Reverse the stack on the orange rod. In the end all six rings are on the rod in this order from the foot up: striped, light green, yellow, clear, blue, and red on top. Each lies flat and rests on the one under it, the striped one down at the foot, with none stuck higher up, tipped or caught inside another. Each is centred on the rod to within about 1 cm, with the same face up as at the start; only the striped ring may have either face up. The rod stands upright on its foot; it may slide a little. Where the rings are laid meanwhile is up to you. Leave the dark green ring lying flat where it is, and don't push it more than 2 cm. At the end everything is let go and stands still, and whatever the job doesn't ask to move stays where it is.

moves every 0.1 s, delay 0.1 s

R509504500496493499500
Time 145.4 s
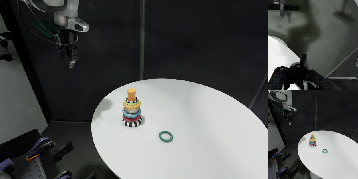C529 R413556412471595507431474568088e380456309

R517508500492486498500
R523510502490484497500
R524508502490484497500
R522506499490484497500
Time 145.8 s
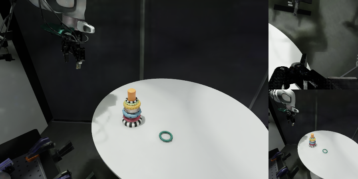C529 R421560412475596489417485553088e386457318

R521506501490484497500
R522508501491484497500
R521508501491484497500
R521507500490484497500
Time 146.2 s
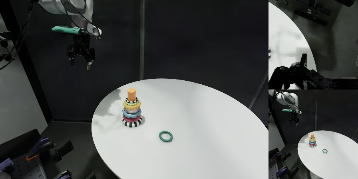C529 R430563411484594471406494533088e392461328

R522507501490483497500
R522508502490483497500
R522507501491484496500
R521507501491484496500
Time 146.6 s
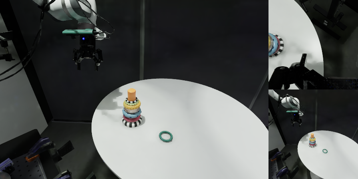C529 R439567411498590455400502509088e397465337

R521507501491484497500
R522507501490484497500
R523508502490484497500
R522508502490484497500
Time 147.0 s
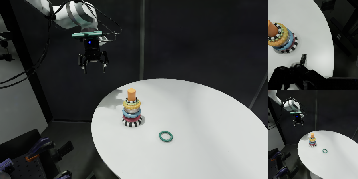C529 R448571411514582445401506484088e399470344

R522507501491484497500
R522507501491484496500
R521507501491484496500
R521509502491483497500
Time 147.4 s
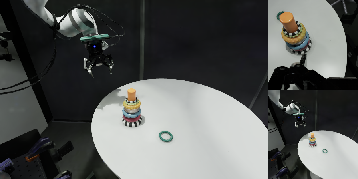C529 R458575412533572439410506457088e401474350

R523509502491483497500
R514504501495491498500
R511504501496492498500
R513502501495490498500
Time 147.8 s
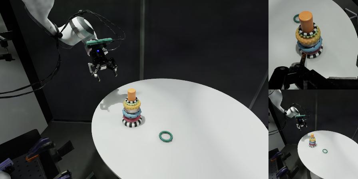C529 R464577412543566439417504445088e401476352

R514506501495490497500
R508505501497495499500
R507501501498495499500
R507500501497494499500
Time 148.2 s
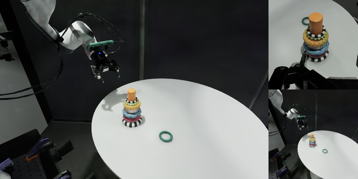C529 R468579412552561441424502435088e401477353

R507503501497494499500
R507503501498495499500
R508502501498495499500
R507502500497494499500
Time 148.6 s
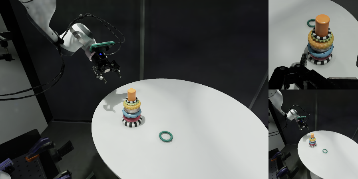C529 R471580412557559442429500430088e401477353

R504502501498497499500
R502501501
hold
hold
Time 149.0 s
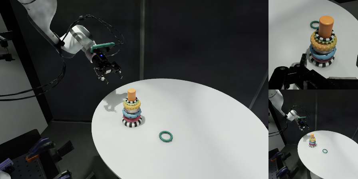C529 R472580412559557443430499428088e402477353

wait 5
R510505490
R520510480
R517509484
R514507486
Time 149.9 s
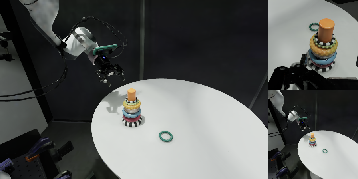C529 R478584406558557442430499429088e403477353

R511505487
R516508483
R515507487
R509504492
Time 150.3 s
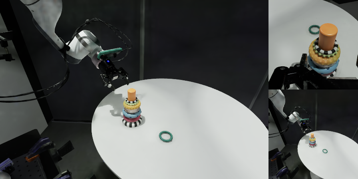C529 R483586401558557442430499429088e405476351

R506503493
R507504492
R507503493
R505503495
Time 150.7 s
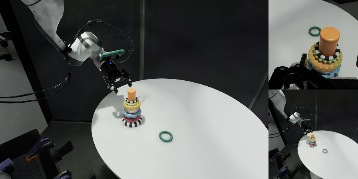C529 R486587398558557442430499429088e406476350

R504502496
R505503495
R506503494
R504502497
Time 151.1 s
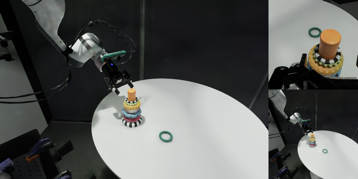C529 R488588396558557442430499429088e406476350

hold
hold
hold
hold
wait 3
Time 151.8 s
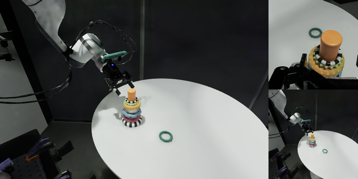C529 R488588397559557443430499428088e407476349

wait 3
R504504495
R508508491
R510510490
R508508494
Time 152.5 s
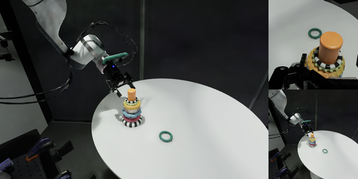C529 R491591393559557443430499428088e408476349

R505505497
R504505497
R505505496
R506506496
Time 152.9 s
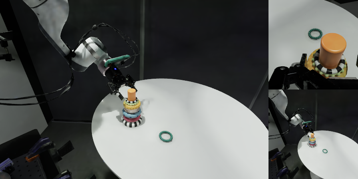C529 R492593392559557443430499428088e409477349

R506505496
R504504498
R502502499
hold
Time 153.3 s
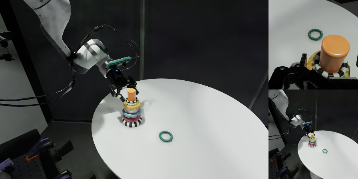C529 R493594391559557443430499428088e409477349

R500500500500500500460
R500501500500500500460
R500501500500500500460
R501500500500500500460
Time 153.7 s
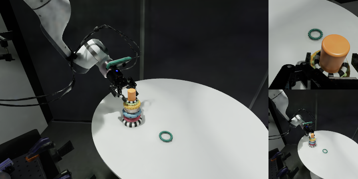C529 R493594391559557443430499428064e409477349

R501500500500500500460
R500500500500500500460
R500500501500500500460
R500500500500500500460
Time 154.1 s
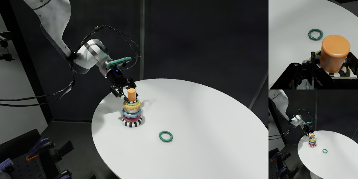C529 R493594391559557443431500428059e409477349

hold
hold
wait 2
R500485500
R500470501
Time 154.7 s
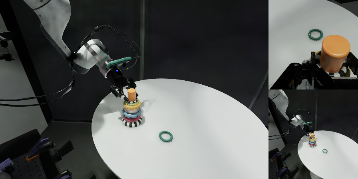C529 R494593391559557443431500428059e408475348

R500454500
R498452499
R492464507
R486475517500499500490
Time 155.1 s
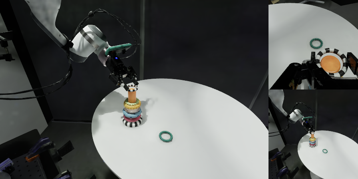C529 R494575392559558443431500428059e405471344

R482495526
R482507527499499500490
R484515528
R490508517
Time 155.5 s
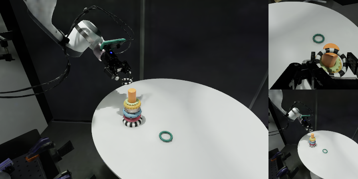C529 R485577405560557444432500426059e403473347

R491509515500499500490
R489516517
R485524524500498500490
R490515517
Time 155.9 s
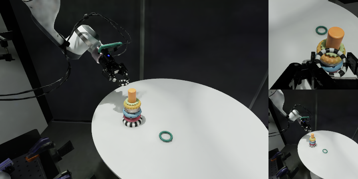C529 R481583411561558446434499425059e403477352

R493513513
R492518515500499500490
R487529521
R491520515
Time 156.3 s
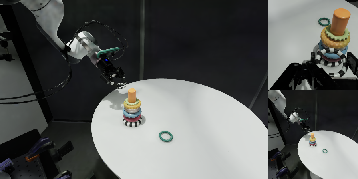C529 R476593419562557447435499424059e404483359

R494514513500499499490
R493517516
R488528521500498500490
R492520515
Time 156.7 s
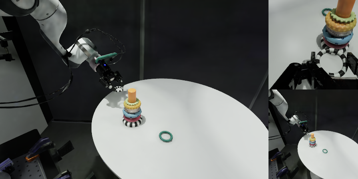C529 R472601425563558448437499422059e404489364

R494515513500499499490
R492517515
R487528521500498499490
R492520514
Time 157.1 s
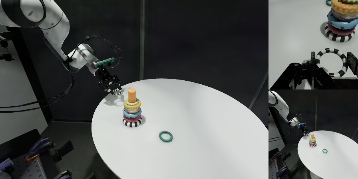C529 R468610431564557450439500421059e403497370

R496515511
R496516511500500500490
R493523512
R493519510500499500490
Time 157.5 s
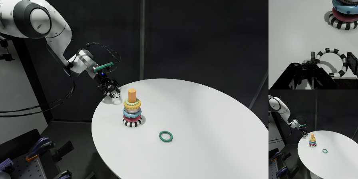C529 R465618436565557450439500420059e403505374

R499506506
R501505503
R501509501
R500512501
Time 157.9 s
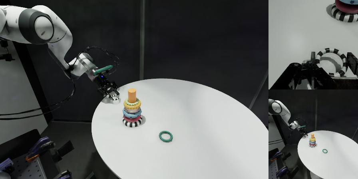C529 R464622437565557450440500420059e402509376

R500508502
R500505503
R500506502
R501507501
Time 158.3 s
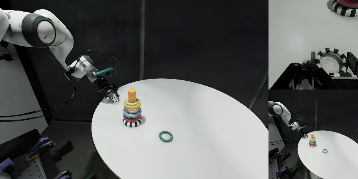C529 R464625438565557450440500420059e402512377

R501505501
R501502501
hold
R501500501500500500529
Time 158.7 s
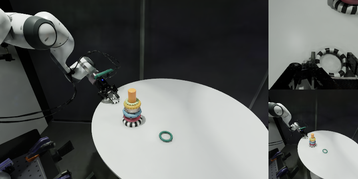C529 R464626438565557450440500420059e402513378

R501500500500500500529
R501500500500500500529
R500500500500500500521
R500500500500500500512
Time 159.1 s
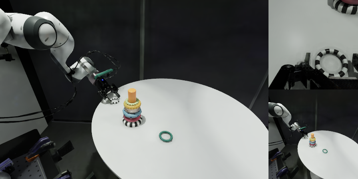C529 R464626438565557450440500420085e402513378

hold
hold
hold
R497483502
R494466503
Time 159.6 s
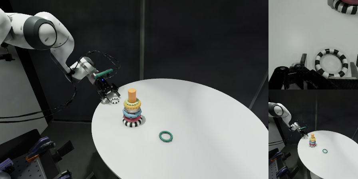C529 R464623439566557451440500420087e402509376

R500455488500501500500
R509459471499503500500
R521469457500504501500
R524471457501504501500
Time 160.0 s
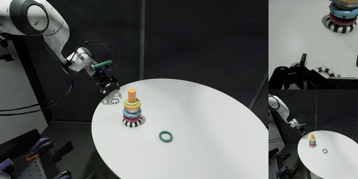C529 R468608430564556448437500422087e402498370

R522471456501503501500
R520472457500503500500
R518478463
R515483471500502500500
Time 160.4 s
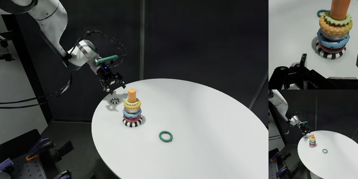C529 R478595411561557445433500426087e404484359

R510487478
R508489482
R507491485500501500500
R506493487
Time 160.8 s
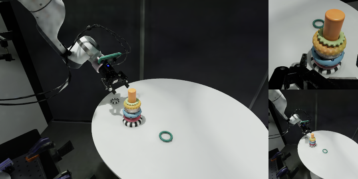C529 R482591404560557444432500427087e405479354

R505495490
R503496492
R503496493
R503496493501501501500
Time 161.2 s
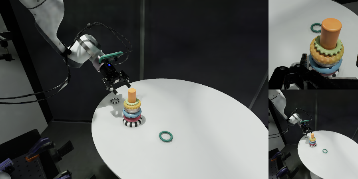C529 R484590401560557443431500427087e405477352

R503496493
R503496493
R502497494
R500499497
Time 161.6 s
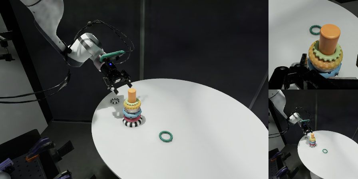C529 R485588399559557443431500428087e405476351

hold
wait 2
R507507493
R512512488
R515514486
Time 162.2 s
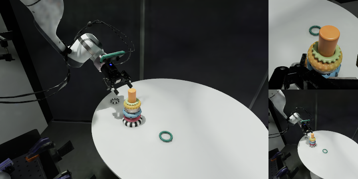C529 R487590396559558443431499428087e405476350

R510510492
R506506495
R506506495
R507506494
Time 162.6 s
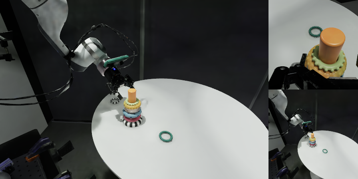C529 R491594393559558443431499428087e407477350

R506505496
R504504497
R504505497
R505506496
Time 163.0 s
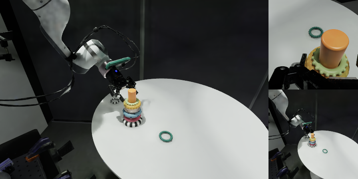C529 R493596391559558443431499428087e409478350

R504504497
R502502498
hold
R500500500500500499460
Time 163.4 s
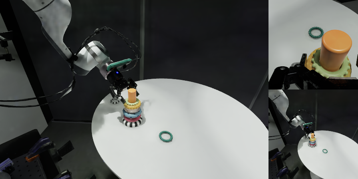C529 R494596391559558443431499428087e409478350

R500500500500500499460
R500500500500500500460
R500500500500500500460
R501500500500500500460
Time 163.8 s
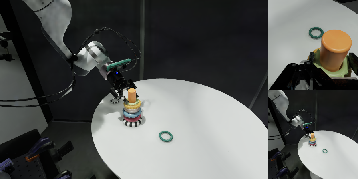C529 R494596391559557443431500428062e409478350

R500500500500500500460
R500500500500500500460
R500483500500500500460
R501465501
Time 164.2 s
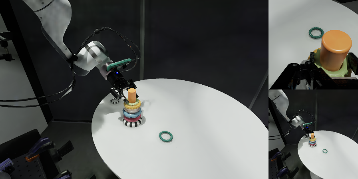C529 R494595391559557443431500428062e408476349

R500448500
R498446499
R496462510499499500490
R495475521499498500490
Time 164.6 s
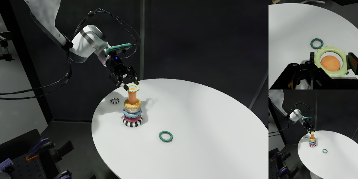C529 R494573394560557445432500426062e404471344

R494496531499496500490
R496506533499494501490
R497512533500493500490
R499506520500496499490
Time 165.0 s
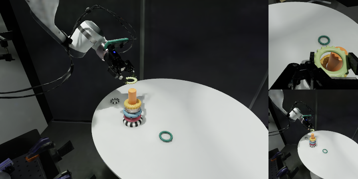C529 R492575406564557449438499421062e403473347

R498508519500496500490
R497513524500494500490
R496519533500493500490
R498513520500496499490
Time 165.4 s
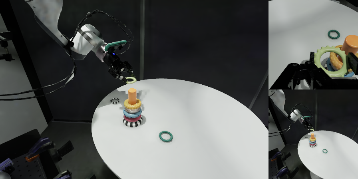C529 R490581417568557455445499416062e404477352

R500512519500496500490
R499516522500494500490
R496524530500493500490
R498516519500496499490
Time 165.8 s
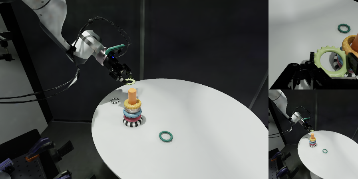C529 R489589426572557460452499412062e405483358

R499512518500496499490
R499515522500494500490
R496525530500493500490
R499517519500496500490
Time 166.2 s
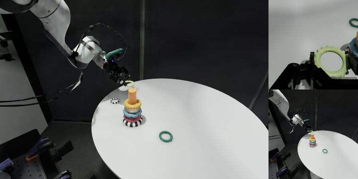C529 R488596434574557466459499409062e406488362

R500513519500496500490
R499515523500494500490
R497524529500493499490
R498517519500495499490
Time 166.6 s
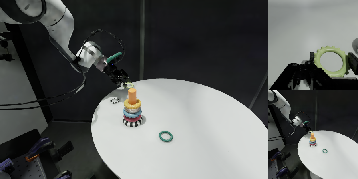C529 R486604444577557472467499406062e407495367

R499513519501495500490
R499515523501494500490
R497524529500493500490
R498518519499496499490
